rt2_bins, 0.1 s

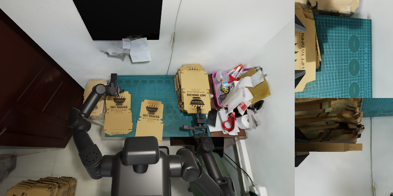R 371 -423 186, 100 -3 2, -2 0 100, 13. L 560 227 113, 34 0 -94, -1 -100 0, 69. Camera 65 -36 1237, 36 1 -93, 0 -100 -1

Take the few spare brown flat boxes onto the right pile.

0 128 128 128 128 128 128 169 135 128 122 128 128 128 88
